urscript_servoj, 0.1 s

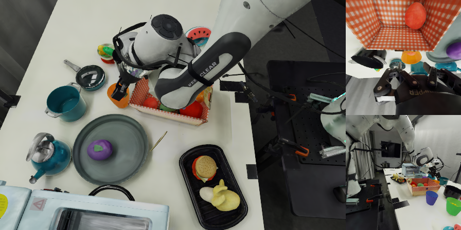R joints 3 42 -7 -106 6 179 2, 762 -69 111, 52 -10 -85, 17 99 -1, 76. Camera 551 354 739, 3 -46 -89, -100 -6 0
servoj([0.0484, 0.7245, -0.1279, -1.8431, 0.1090, 3.1294, 0.0393])
rq_move(34)

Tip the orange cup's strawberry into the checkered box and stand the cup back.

servoj([0.0449, 0.7314, -0.1241, -1.8357, 0.1092, 3.1266, 0.0381])
rq_move(32)
